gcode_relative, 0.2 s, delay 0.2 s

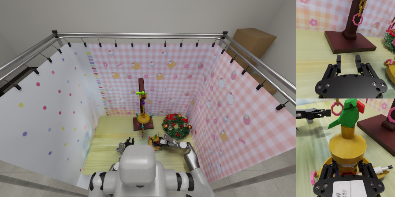R 365 -112 88, 33 90 -27, 94 -35 0, 42. L 378 125 87, 96 -27 -2, -25 -93 25, 30. Camera -113 -31 1173, 69 0 -72, 0 -100 1

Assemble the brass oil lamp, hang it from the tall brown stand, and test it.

T1 G91 G1 X0.3 Y0.0 Z1.4 A0.0 B-0.2 C0.0 S30.6
T2 G91 G1 X0.0 Y0.0 Z0.0 A0.0 B0.0 C0.0 S30.5
